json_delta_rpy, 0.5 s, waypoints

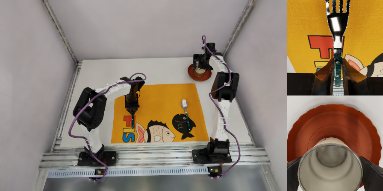R 602 -365 57, 59 -6 -80, -10 -99 0, 89. L 256 119 64, 8 2 -100, 3 -100 -2, 12. Camera -190 50 916, 55 0 -83, -2 -100 -1

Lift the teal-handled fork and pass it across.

{"right": {"position": {"x": -20.0, "y": 0.4, "z": 35.0}, "rotation": {"roll": -0.5, "pitch": -0.6, "yaw": -0.3}, "grip": 1.00}, "left": {"position": {"x": 48.9, "y": -60.9, "z": 20.0}, "rotation": {"roll": -9.8, "pitch": -2.8, "yaw": 6.7}, "grip": 0.00}}
